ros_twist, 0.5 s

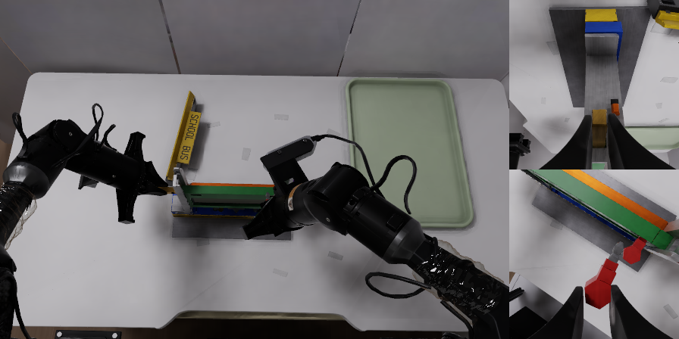R 236 -32 227, 17 31 -94, 52 -83 -18, 17. L 297 176 160, 0 -53 -85, 100 -1 0, 10. Camera 32 2 929, 37 0 -93, 2 -100 1

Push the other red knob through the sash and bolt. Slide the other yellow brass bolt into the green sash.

right_twist: {linear: {x: 0.000, y: 0.000, z: 0.000}, angular: {x: 0.00, y: 0.00, z: 0.00}}
right_gripper: {position: 0.000}
left_twist: {linear: {x: -0.001, y: -0.022, z: 0.000}, angular: {x: 0.00, y: 0.00, z: 0.00}}
left_gripper: {position: 0.000}
